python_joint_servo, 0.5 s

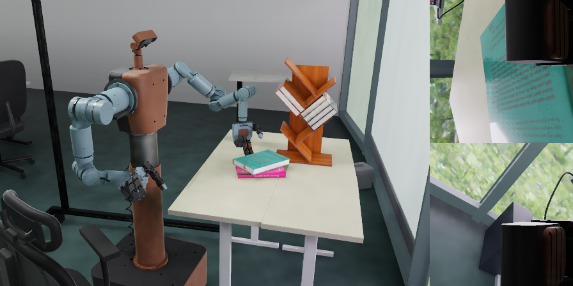R joints 88 -93 34 69 -96 -130 -37, 276 -420 126, 78 1 -62, -1 100 1, 145, tips -79 -43 124, -126 -204 92, -101 -217 86, -14 -82 62, 5 -92 53. L joints -129 -61 -73 87 -39 -116 37, 489 325 100, 69 -72 -4, -29 -23 -93, 112, tips -78 58 117, -103 182 108, -79 197 103, -12 83 62, 8 92 53. Camera 980 -1679 856, -32 88 -34, 94 34 0
right.servo_j([1.533, -1.631, 0.586, 1.199, -1.684, -2.275, -0.642])
right.gripper.move(0.145)
right.move_thumb(-0.079, -0.043, 0.124)
right.move_index(-0.126, -0.204, 0.092)
right.move_middle(-0.101, -0.217, 0.086)
right.move_ring(-0.014, -0.082, 0.062)
right.move_little(0.005, -0.092, 0.053)
left.servo_j([-2.260, -1.061, -1.280, 1.516, -0.687, -2.030, 0.647])
left.gripper.move(0.112)
left.move_thumb(-0.078, 0.058, 0.117)
left.move_index(-0.103, 0.182, 0.108)
left.move_middle(-0.079, 0.197, 0.103)
left.move_ring(-0.012, 0.083, 0.062)
left.move_little(0.008, 0.092, 0.053)

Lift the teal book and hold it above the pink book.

left.servo_j([-2.256, -1.084, -1.258, 1.513, -0.643, -2.037, 0.597])
left.gripper.move(0.109)
left.move_index(-0.102, 0.180, 0.109)
left.move_middle(-0.078, 0.193, 0.105)
left.move_ring(-0.012, 0.082, 0.061)
